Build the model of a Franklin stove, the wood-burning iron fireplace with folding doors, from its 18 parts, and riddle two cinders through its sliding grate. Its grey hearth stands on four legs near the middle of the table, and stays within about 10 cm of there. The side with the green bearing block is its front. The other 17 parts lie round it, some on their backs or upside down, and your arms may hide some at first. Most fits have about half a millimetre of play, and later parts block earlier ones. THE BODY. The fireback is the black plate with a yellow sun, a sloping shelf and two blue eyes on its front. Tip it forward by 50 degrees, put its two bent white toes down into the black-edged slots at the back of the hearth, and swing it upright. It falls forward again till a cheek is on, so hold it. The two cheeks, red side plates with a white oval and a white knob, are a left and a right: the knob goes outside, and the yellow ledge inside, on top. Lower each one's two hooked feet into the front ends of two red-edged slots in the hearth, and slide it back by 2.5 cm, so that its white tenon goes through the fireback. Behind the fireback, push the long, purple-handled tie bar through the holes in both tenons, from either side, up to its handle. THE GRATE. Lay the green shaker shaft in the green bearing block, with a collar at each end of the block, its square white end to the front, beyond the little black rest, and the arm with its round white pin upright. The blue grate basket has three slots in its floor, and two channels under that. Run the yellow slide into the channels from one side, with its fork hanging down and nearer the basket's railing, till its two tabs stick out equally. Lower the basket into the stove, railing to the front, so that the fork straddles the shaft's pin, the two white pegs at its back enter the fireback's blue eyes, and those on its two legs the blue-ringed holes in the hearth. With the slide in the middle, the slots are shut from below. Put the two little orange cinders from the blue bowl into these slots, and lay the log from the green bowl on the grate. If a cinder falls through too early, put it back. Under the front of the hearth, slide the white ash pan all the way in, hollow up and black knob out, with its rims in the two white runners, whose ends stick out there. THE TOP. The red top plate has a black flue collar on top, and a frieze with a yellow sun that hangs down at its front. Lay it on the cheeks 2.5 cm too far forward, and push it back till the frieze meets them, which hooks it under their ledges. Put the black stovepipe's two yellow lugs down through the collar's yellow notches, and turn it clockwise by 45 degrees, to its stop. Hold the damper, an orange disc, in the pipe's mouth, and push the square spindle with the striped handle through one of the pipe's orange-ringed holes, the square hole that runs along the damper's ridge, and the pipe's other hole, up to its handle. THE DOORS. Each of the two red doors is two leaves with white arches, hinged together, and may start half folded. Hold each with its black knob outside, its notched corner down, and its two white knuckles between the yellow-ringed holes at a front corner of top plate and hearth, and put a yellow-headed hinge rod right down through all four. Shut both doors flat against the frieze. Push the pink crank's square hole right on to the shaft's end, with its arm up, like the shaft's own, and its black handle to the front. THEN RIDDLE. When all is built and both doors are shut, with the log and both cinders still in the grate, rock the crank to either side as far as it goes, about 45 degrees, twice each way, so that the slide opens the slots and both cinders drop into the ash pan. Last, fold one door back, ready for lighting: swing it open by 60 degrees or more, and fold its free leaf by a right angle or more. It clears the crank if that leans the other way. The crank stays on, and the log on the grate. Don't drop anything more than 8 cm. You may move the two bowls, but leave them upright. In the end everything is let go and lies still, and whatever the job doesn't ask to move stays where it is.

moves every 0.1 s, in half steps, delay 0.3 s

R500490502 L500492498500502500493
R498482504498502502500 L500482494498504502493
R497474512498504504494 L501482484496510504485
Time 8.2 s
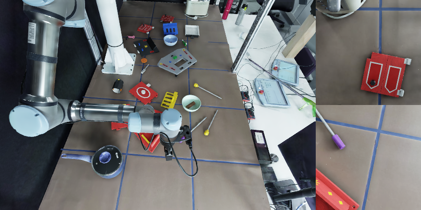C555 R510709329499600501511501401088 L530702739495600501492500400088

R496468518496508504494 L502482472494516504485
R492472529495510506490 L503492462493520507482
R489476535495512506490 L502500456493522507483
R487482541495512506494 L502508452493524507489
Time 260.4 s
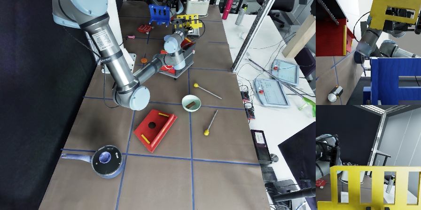C555 R550656526541514590589474463022 L504664561469520407490402482009

R494494531523494512490 L495500492
R492494529523494512490 L498500496
R494494523519494510490 L498502498
R490496519517496509490
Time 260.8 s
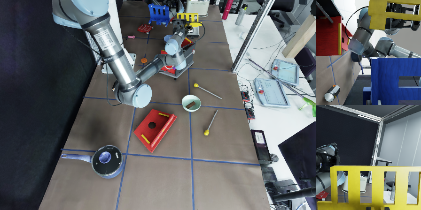C555 R550655530539507592591482463022 L504663559467518408490402484009

R487496517517496509490
R485498515515496509490
R485498513515496509490
R487498511513496507490
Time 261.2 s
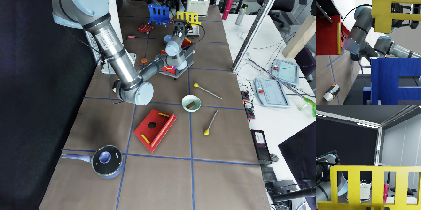C555 R549655533537501593592489464022 L504662558466518408490402484009

R487500509508498505490
R487500509506498503490
R487500507
R489500507
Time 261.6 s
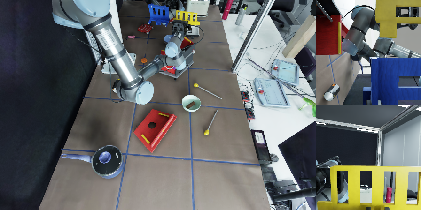C555 R547654534535496594593494465022 L503663558466518408490402484009

R488500505
R488498505
R490500503
R490500503
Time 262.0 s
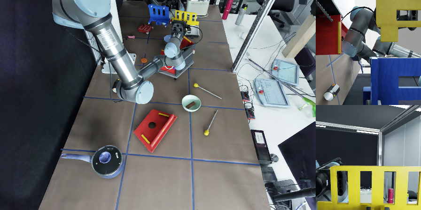C555 R546654535535495594594496465022 L503663558466518408490402484009

R490500503
R490500503
R492500503
R492500503
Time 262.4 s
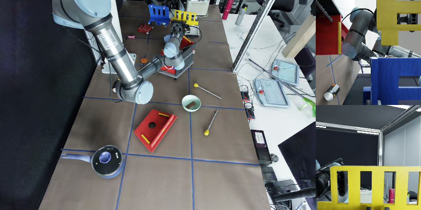C555 R544654536535495594594496465022 L503663558466518408490402484009

R492500503
R492500503
R492500503
R492500503
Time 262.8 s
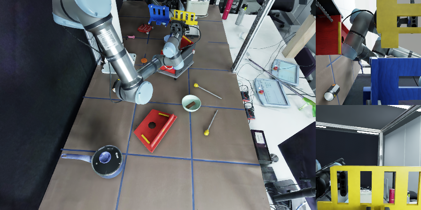C555 R543654536535495594594496465022 L503663558466518408490402484009

R494498502
R494498500
hold
hold
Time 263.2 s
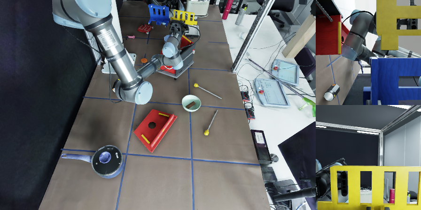C555 R543655536535495594594496465022 L503663558466518408490402484009

hold
hold
hold
R496500500
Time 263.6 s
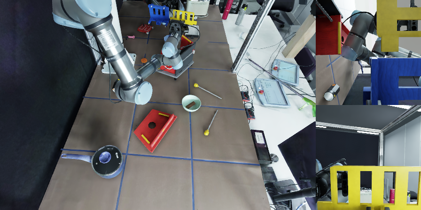C555 R542654536535495594594496465022 L503663558466518408490402484009

R494500499502502498490
R494500499
R496500498
R492498501
R490500503
R486500505
R485500507
R483500507
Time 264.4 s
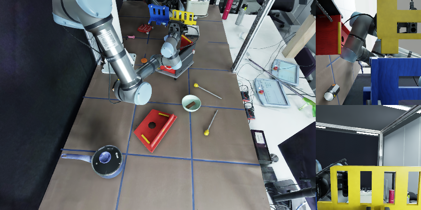C555 R541654536535494593593496464022 L503663558466518408490402484009

R483500507
R483502507
R483502507
R486502505
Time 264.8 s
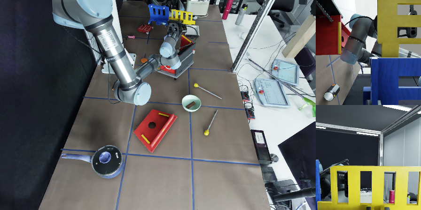C555 R539654537535493593593496464022 L503663558466518408490402484009

R486502505
R488500505
R490500505
R490500505
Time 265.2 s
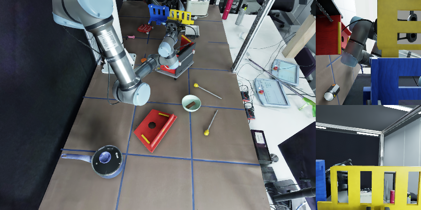C555 R537654538535493593593496464022 L503663558466518408490402484009

R490500505
R490502505
R490502505
R492502505
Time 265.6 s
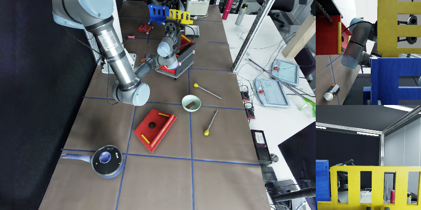C555 R536654538535493593593496464022 L503663558466518408490402484009

R492500505
R494500502
R494500502
R494500502
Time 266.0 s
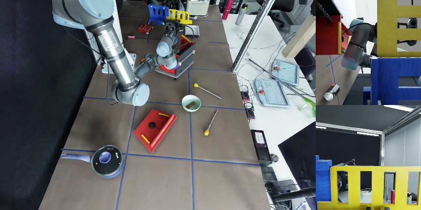C555 R534655539535493593593496464022 L503663558466518408490402484009

R494500502
R494500502
R494502502
R496502502
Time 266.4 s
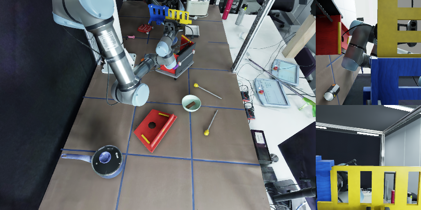C555 R534654539535493593593496464022 L503663558466518408490402484009

R494500502
R494500504
R494500502
R494500502
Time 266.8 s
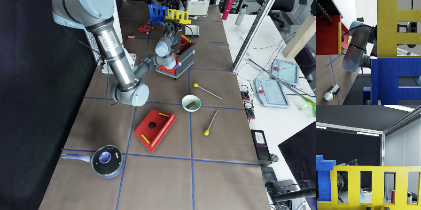C555 R533655539536493593593496464022 L503663558466518408490402484009

R494500502
R494500502
R496500502
hold
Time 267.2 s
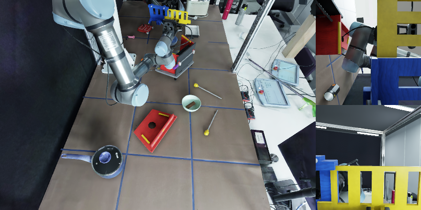C555 R532655540536493593593496464022 L503663558466518408490402484009

hold
hold
hold
R498500502
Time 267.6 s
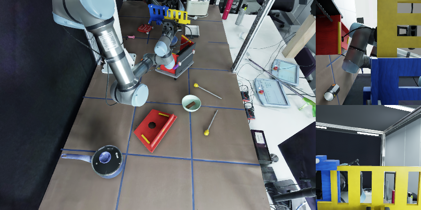C555 R531655540535494593593496464022 L503663558466518408490402484009

R496500502
R492500503
R488500503
R482500505
R479500508
R475500508
R473500510
R471502510
R471502510
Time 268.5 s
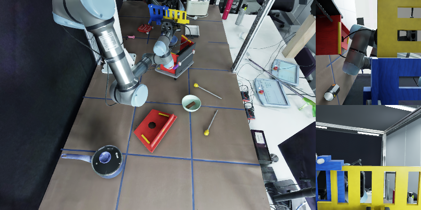C555 R530655541535494593593496464022 L503663558466518408490402484009

R469502511
R469502511
R467502513
R465502513
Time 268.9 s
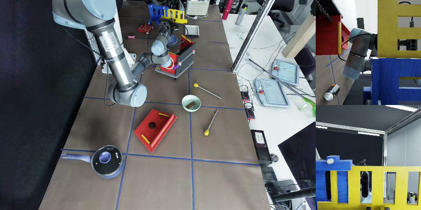C555 R527655542535494593593496464022 L503663558466518408490402484009

R461502517 L504500498
R457504520 L506498496
R454504522 L506498496
R450506526 L507498493
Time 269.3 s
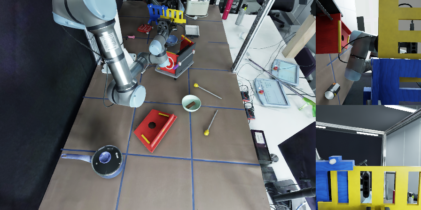C555 R524655542537493593593495463022 L503663559465518408489402484009

R446506529 L509498491
R442508531 L509496491
R439508535 L511496489
R435508537 L513498489
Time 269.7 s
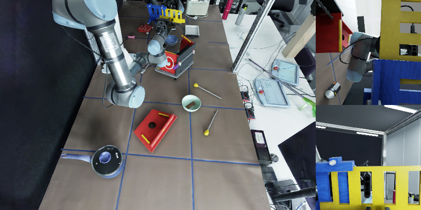C555 R522654542537493593593495463023 L502663559465519408489402484009

R431508538 L515496489
R433506538 L515496487
R429508542 L517498487
R427508540 L519498484
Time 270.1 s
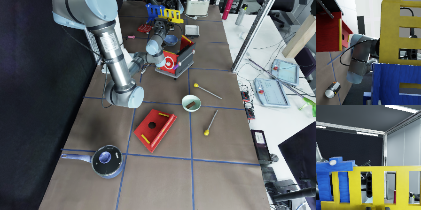C555 R520655543537493593593495463023 L501663560465518408489402484009

R500500500500500500490 L519496484
L519498484
R506500498 L521496482
R510498495 L517496489
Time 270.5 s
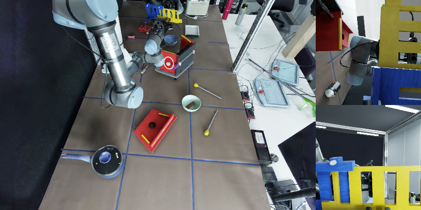C555 R518655543537493593593495463023 L501663560465518408489402484009

R517498491 L517496487
R515498493 L515496489
R512500495 L511496493
R508500497 L508498495
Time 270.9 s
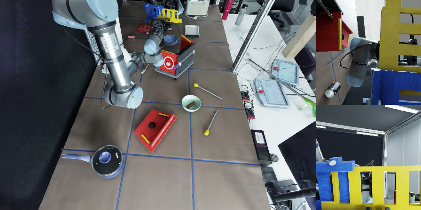C555 R517655543538493592592495462023 L502663560465518408489402484009

R504500500 L504498498
L504498498
hold
hold
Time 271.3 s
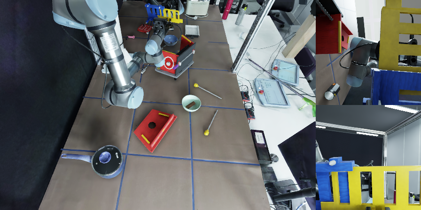C555 R519655543537493593593495462023 L503663559465518408490402484009

R502502500500502500490
R504504500500504502490
R504504500
R506506498500506502490
R506506498500508502490
R504506498500508502490
R506506498500508502490
R506506498500508502490
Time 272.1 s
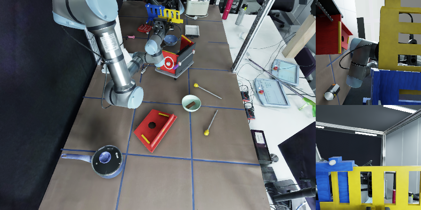C555 R519655543539493592592496461022 L503663558466518408490402484009

R506506498500508502490
R504506498
R504504498
R502504498
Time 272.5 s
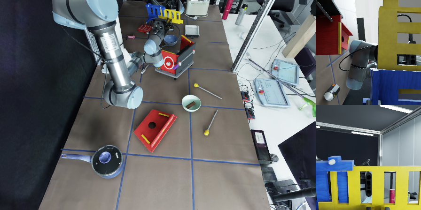C555 R520655542542493591591497458022 L504663558466518408490402484009

R502504498
hold
hold
hold
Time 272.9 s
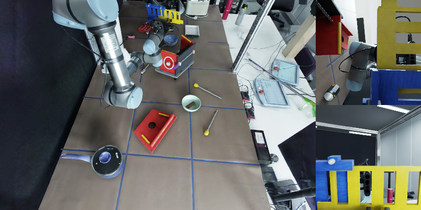C555 R520655542543493590590497456022 L504663558466518408490402484009

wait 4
R498498500498500496490
R496498502
R494498502
R492498505
R488500505
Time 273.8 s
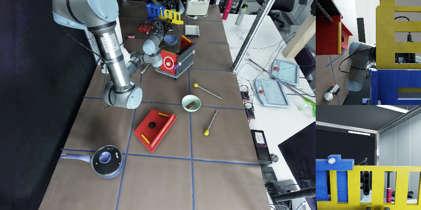C555 R520656542544494589590497456022 L503663558466518408490402484009

R489500507
R487500507
R487500507
R487500507
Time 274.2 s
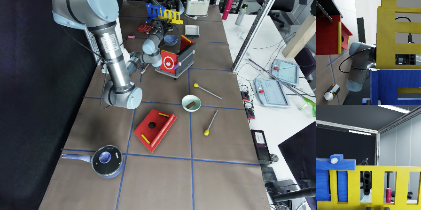C555 R520656542544494589589495455022 L503663558466518408490402484009

R488500505
R490500505
R490500505
R490500505
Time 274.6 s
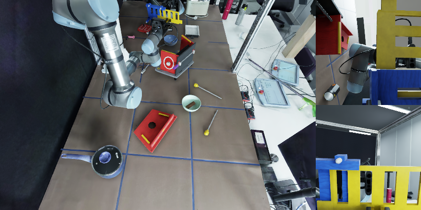C555 R519656543544494589589495455022 L503663558466518408490402484009

R490500505
R490500505
R490500505
R492500505
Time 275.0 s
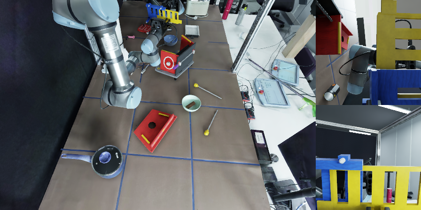C555 R518656543544494589589495455022 L503663558466518408490402484009

R492500505
R490500505
R490500505
R490500505
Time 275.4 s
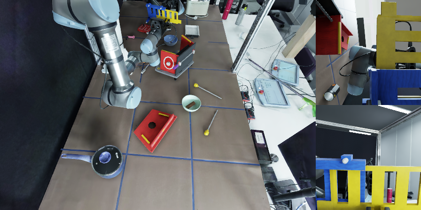C555 R517656544544494589589495455022 L503663558466518408490402484009

R490500505
R492500505
R492500505
R492500505
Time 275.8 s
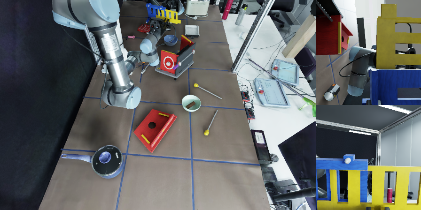C555 R516656544544494589589495455022 L503663558466518408490402484009

R494500504
R494500502
R496500502
hold
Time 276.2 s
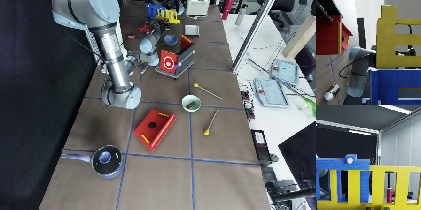C555 R515656544544494589589495455022 L503663558466518408490402484009

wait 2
R498502502498498502490
R496502502
R494502502
R492502505
R492502505
R490502505
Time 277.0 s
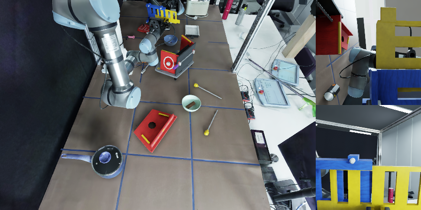C555 R515656545544494590590495456022 L503663558466518408490402484009

R488502505
R486502505
R487502507
R485502507
